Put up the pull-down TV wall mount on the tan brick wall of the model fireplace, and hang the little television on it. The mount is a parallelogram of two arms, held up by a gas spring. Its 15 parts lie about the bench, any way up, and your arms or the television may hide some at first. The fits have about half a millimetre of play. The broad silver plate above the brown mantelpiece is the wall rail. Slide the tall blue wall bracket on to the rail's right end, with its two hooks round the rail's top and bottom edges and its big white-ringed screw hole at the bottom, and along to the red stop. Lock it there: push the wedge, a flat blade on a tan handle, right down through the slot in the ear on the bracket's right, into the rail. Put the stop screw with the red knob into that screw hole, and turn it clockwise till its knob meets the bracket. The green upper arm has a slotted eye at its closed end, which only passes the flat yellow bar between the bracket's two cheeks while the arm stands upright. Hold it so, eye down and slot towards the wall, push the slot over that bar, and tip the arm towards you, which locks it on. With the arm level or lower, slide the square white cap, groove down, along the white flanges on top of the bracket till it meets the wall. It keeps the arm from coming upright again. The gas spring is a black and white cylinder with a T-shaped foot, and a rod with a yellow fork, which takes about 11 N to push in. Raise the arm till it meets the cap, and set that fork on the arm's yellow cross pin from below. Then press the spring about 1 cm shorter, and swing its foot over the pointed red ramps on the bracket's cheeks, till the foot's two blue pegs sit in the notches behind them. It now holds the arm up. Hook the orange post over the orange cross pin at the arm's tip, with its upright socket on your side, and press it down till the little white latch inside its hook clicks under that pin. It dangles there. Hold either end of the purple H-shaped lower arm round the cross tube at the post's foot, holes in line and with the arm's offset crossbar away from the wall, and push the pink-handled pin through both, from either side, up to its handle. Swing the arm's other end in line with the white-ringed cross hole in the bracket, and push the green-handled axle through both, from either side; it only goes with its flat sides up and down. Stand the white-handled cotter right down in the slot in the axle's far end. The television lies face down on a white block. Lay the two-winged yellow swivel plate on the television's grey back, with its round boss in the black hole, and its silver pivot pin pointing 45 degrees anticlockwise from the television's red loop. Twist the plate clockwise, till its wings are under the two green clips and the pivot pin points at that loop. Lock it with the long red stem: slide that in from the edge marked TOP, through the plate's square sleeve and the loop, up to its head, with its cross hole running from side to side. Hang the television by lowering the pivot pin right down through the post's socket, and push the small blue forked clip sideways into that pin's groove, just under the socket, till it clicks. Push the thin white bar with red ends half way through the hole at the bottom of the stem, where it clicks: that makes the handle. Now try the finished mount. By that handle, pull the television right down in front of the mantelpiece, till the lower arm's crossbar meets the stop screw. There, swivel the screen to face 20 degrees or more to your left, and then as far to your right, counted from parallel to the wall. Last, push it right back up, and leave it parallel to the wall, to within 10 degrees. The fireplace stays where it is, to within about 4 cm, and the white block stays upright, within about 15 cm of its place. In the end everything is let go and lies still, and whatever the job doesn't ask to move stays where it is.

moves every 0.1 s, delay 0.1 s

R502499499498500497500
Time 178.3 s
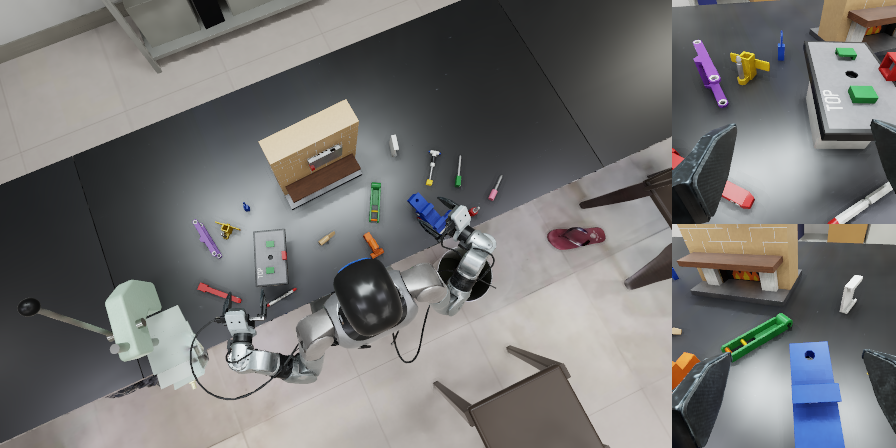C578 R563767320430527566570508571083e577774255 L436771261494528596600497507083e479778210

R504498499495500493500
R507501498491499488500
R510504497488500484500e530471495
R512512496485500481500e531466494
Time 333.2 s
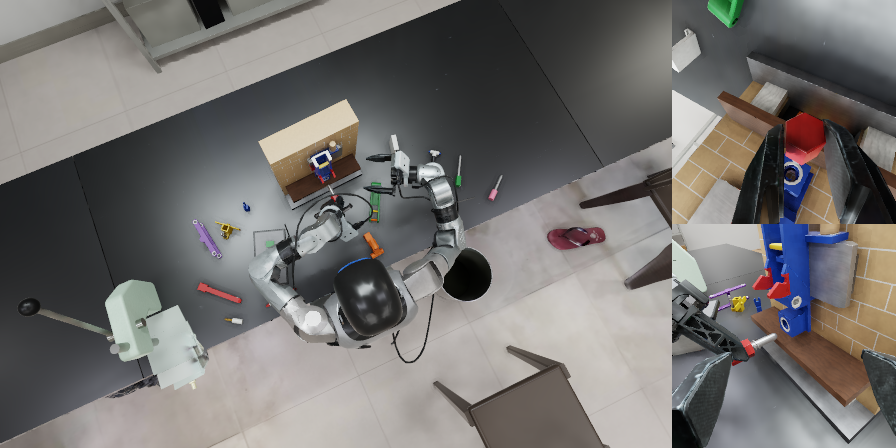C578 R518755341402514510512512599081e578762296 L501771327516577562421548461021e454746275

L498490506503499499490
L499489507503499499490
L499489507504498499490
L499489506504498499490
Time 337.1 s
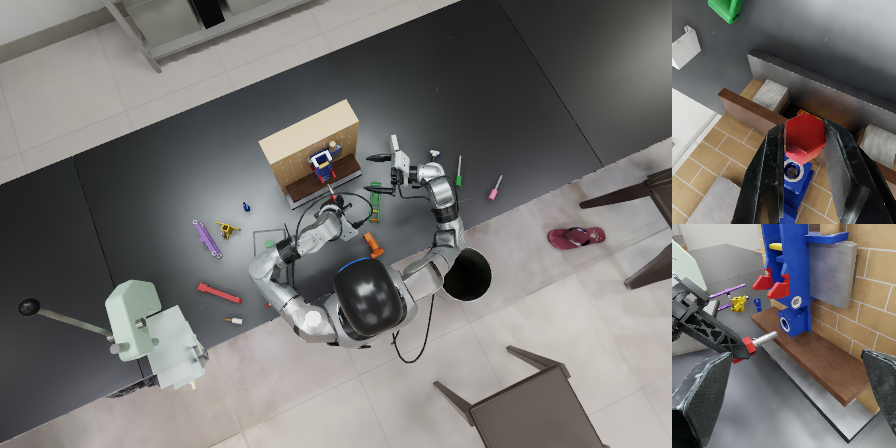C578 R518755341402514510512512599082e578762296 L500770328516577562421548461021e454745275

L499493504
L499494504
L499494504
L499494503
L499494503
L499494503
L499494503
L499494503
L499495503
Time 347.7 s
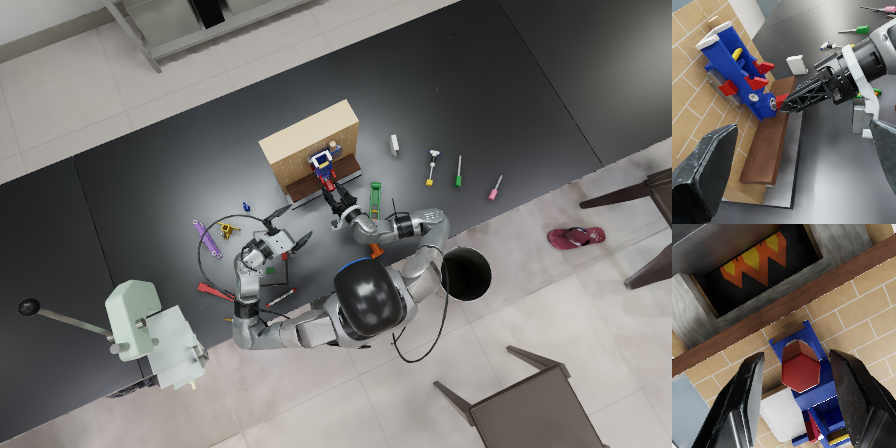C578 R494771338443524579423451459039e565758307 L475748308570520568556543429082e443759235

R499498500500500501492
R499499500500499500492
R499499499500499500492
R499499499500500500492
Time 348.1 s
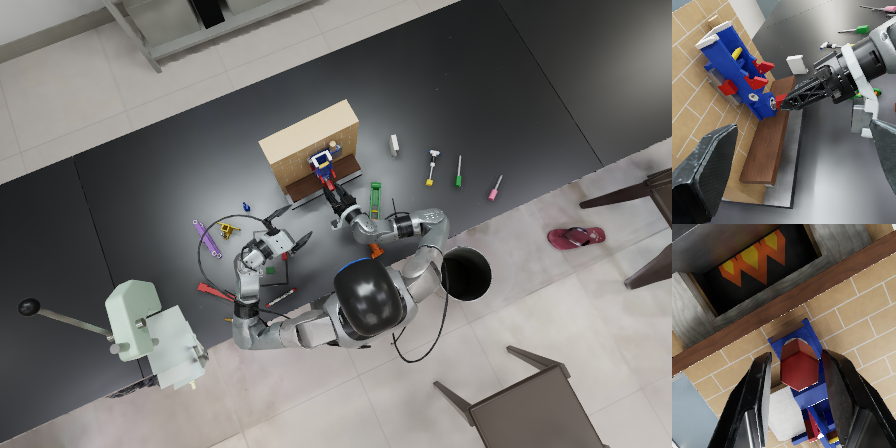C578 R494770338443524579423451459029e565758307 L475748308570520568556543429082e443759235

R499499499500500500492
R499499500500500500492
R500499500501500500492
R500499500500500501492
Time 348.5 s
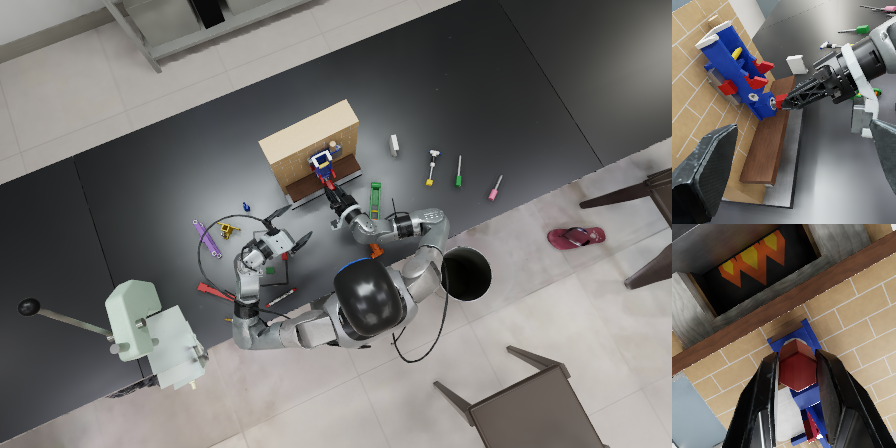C578 R494770338443524578423451459021e565758307 L475748308570520568556543429082e443759234

R500499500500500501495
R500499500500500500506
R500499500493500513500
R499499500486500526500
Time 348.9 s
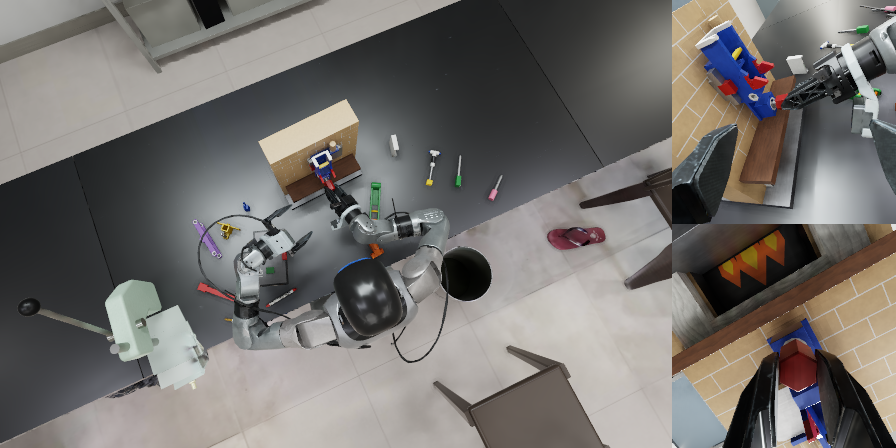C578 R494770338442524578424449459021e565759306 L475748308570520568556543429082e443759234

R499499500481500535500
R499499501481500537500
R500498501481500537500
R500499501480500536500
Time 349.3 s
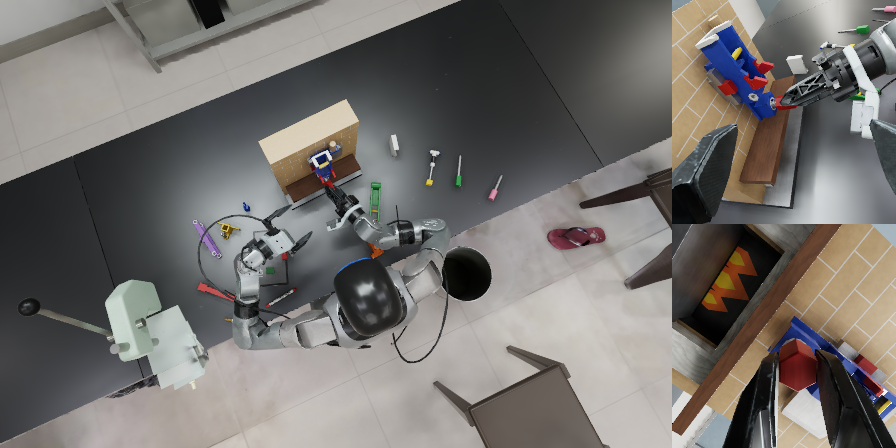C578 R493770337434515574451417474021e567765301 L475748308570520568556543429082e443759234

R500499501480500536500
R500499501480500536500
R500500501479500537500
R500500501479499536500
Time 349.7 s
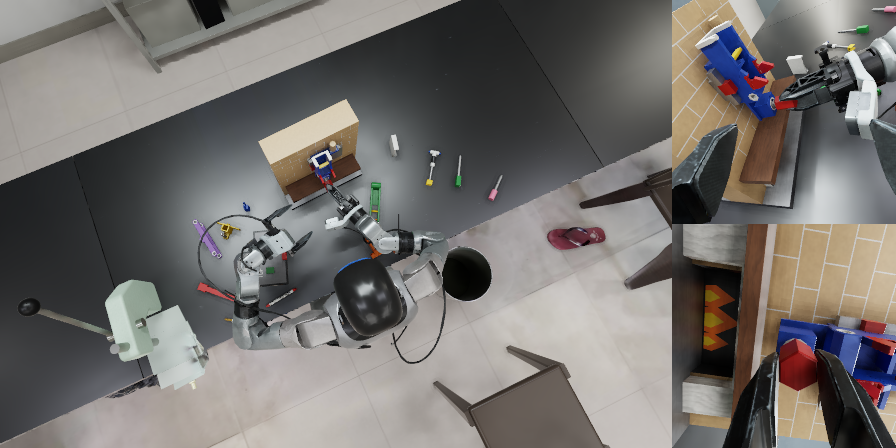C578 R492769337431502572493400496021e567771293 L475748308570520568556543429082e443759234

R500500501480499536500
R500501501480499536500
R501501501486500524500
R501502501493500511500
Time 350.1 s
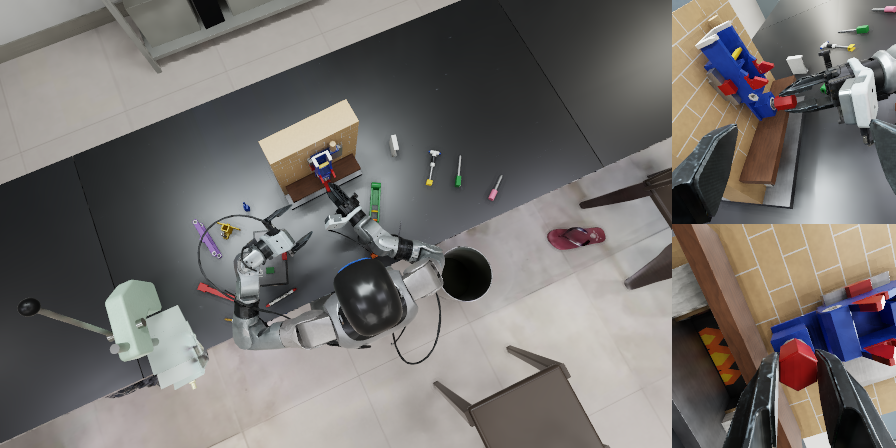C578 R492768337433488574536408518021e565776286 L475748308570520568556543429082e443759234

R500502501
R500502501
R501502501
R501502501
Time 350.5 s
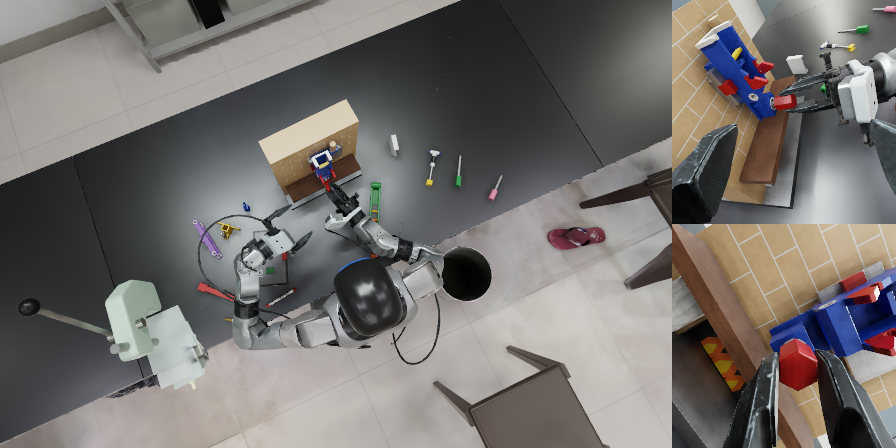C578 R492768337434487574541411521021e565777285 L475748308570520568556543429082e443759234

hold
R500502500
R500502500499501499516
R500502500498501499516
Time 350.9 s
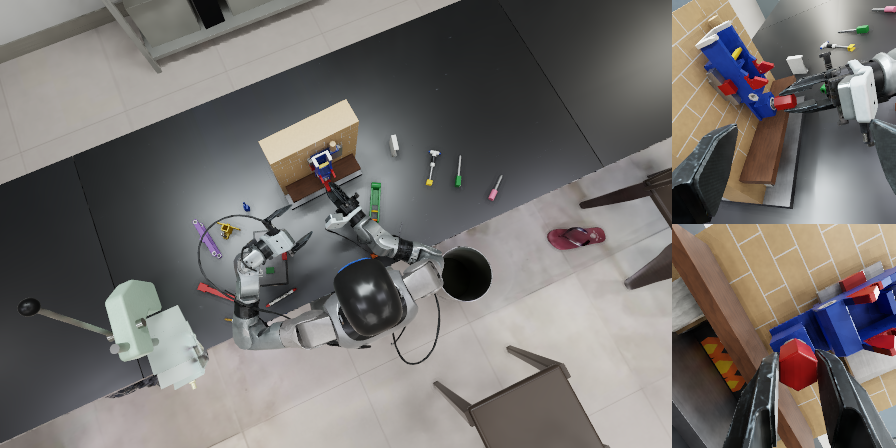C578 R492768338434487574541411521023e565777285 L475748308570520568556543429082e443759234

R498501498499499500510
R497500496
R497499495
R497500496
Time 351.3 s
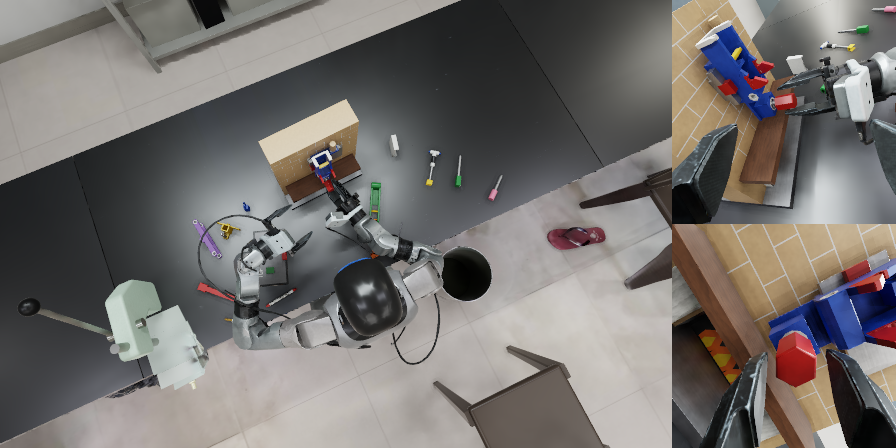C578 R493769339435488575540411521035e565777286 L475748308570520568556543429082e443759234

R497500496
R497501496506498487500
R497501496513499474500
R497500494519499465500
R497501493520499464500
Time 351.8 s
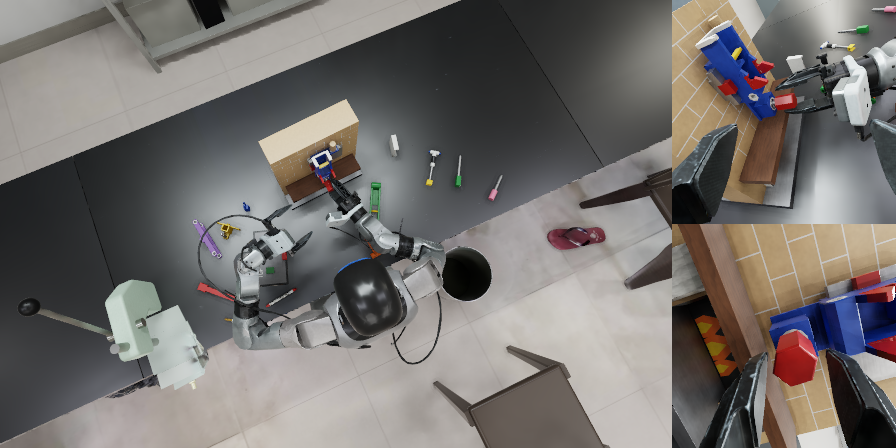C578 R493769339433494574522403512035e566774290 L475748308570520568556543429082e443759234

R499502494520499464500
R499503494519499464500
R499503494519500463500
R499502495520500463500
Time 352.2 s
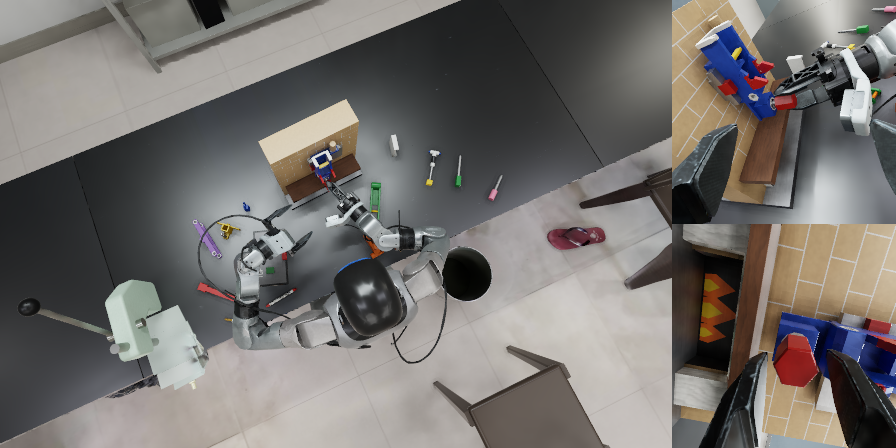C578 R493769339432507573477403488035e567767298 L475748308570520568556543429082e443759234

R500503495520500463500
R501504496520499462500
R501504496520499462500
R501504496520500462500
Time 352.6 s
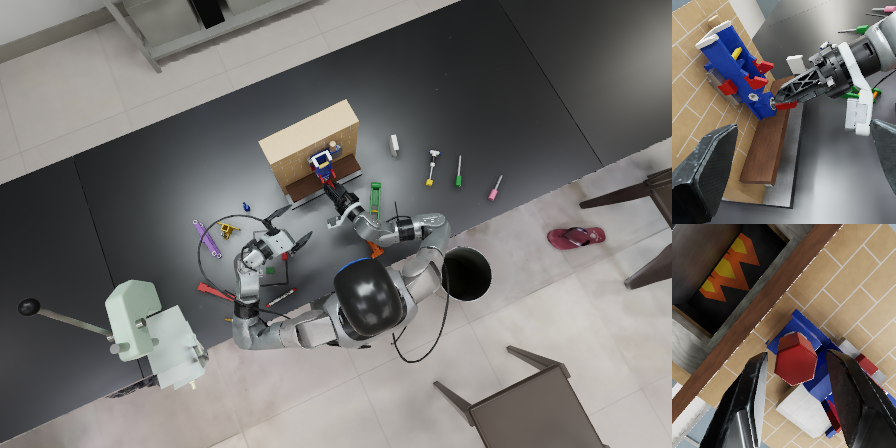C578 R493769339438518576438429467035e566760305 L475748308570520568556543429082e443759234

R501505496520500462500
R502505498520500461500e485474517
R503505499520500460500e483473516
R503506499520501460500
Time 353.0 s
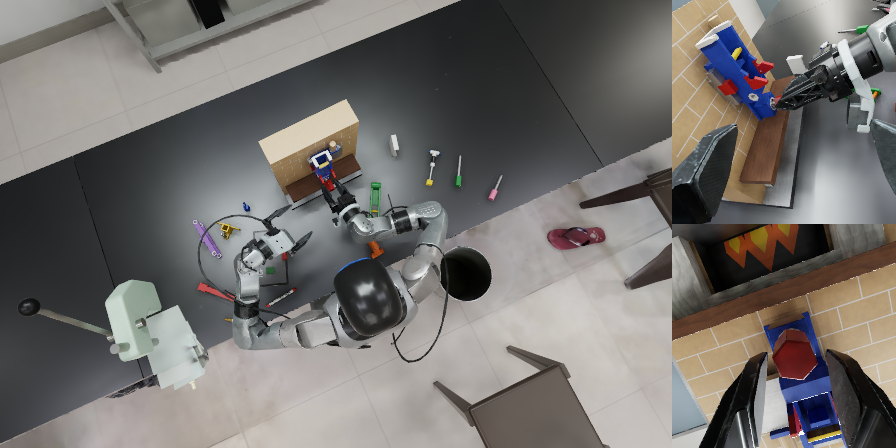C578 R493768339447524582416473454035e562752311 L475748308570520568556543429082e443759234

R505510499511501473495
R504508499504501487495
R504506501500501496492
R501503500500500498492
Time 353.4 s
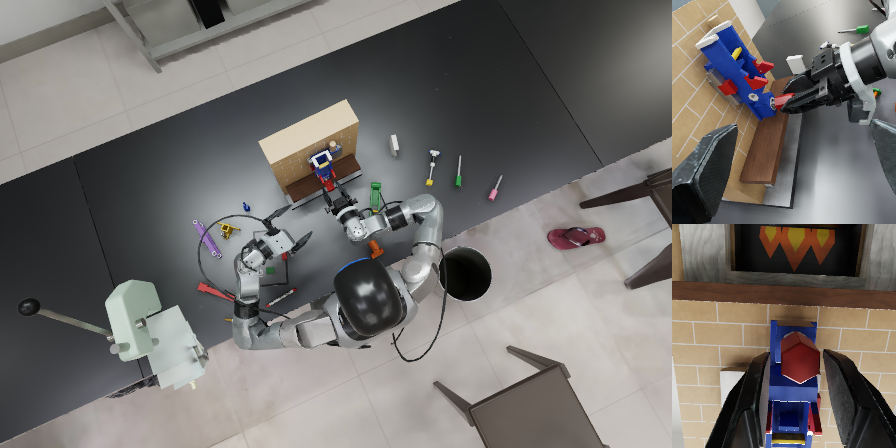C578 R495769339455526585412504452029e558747314 L475748308570520568556543429082e443759234

R501503500500500499492
R501502500500500499492
R501502500500500499492
R501502500500500499492
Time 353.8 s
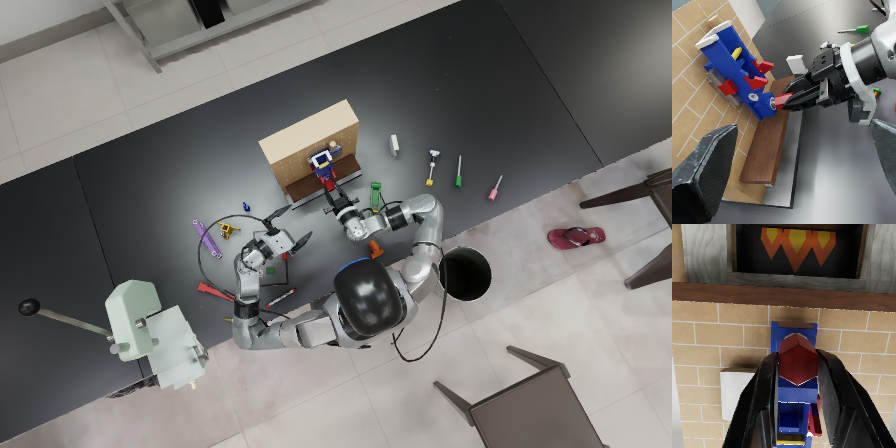C578 R495769339455527585412504452021e558747314 L475748308570520568556543429082e443759234

R501502500500500499495
R501502500500500499495
R500502500493500512506
R500501500486500526500
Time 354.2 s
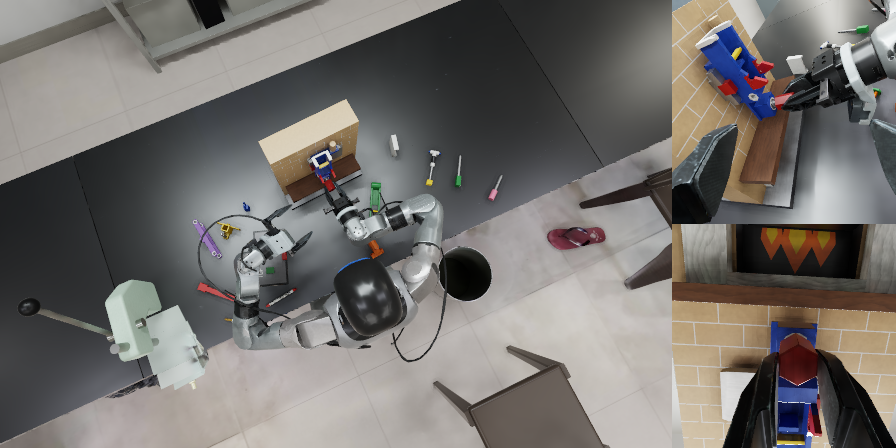C578 R495769339454527585412503452021e558748313 L475748308570520568556543429082e443759234

R500501500480500535500
R500500500479500537500
R499500501479500537500
R499500501479501537500
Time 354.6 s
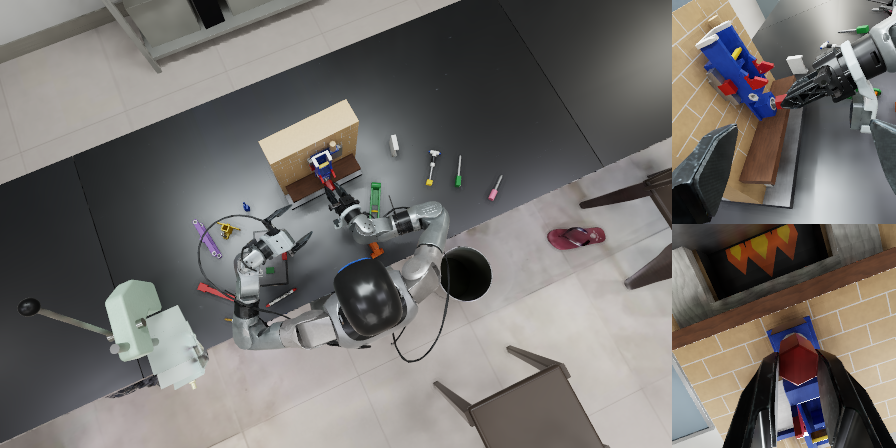C578 R494770338444524579421458456021e564754310 L475748308570520568556543429082e443759234

R499500501479501537500
R499500501479500537500
R499500501479500537500
R499500501479500537500
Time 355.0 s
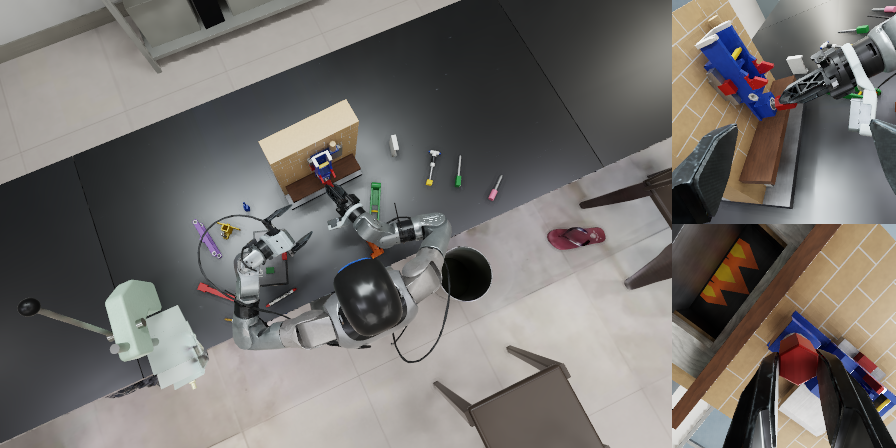C578 R493769338435515575449419472021e567761304 L475748308570520568556543429082e443759234

R499500501479500537500
R499500500479499538500
R499499500479499538500
R500499500478499537500
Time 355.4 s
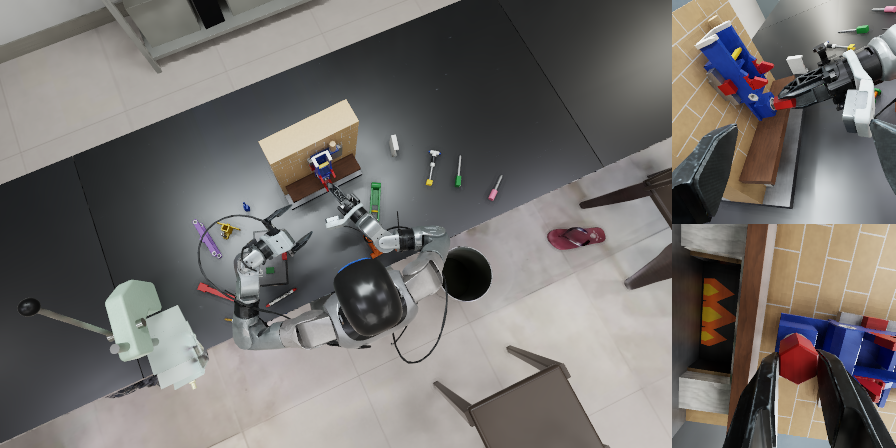C578 R493769338432502573492400495021e567769297 L475748308570520568556543429082e443759234

R500499501479499537500
R500499501479499538500
R500500500486500525500
R501500500493500511500e500501498
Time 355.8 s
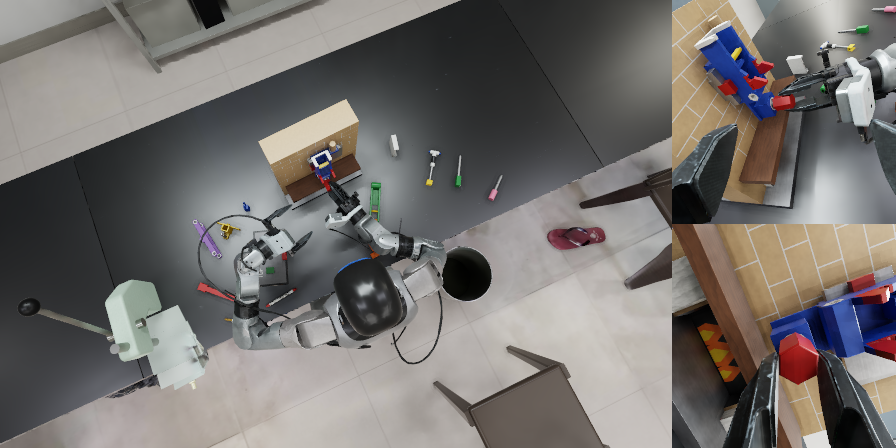C578 R492768338434489574539410520021e566774289 L475748308570520568556543429082e443759234

R500500499498500502500e502498503
hold
hold
hold
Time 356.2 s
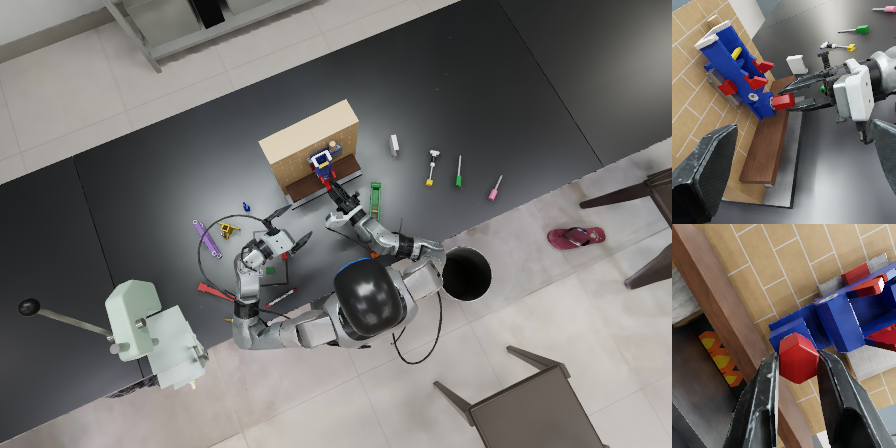C578 R492768338434488575540411521021e566775289 L475748308570520568556543429082e443759234

hold
hold
hold
hold
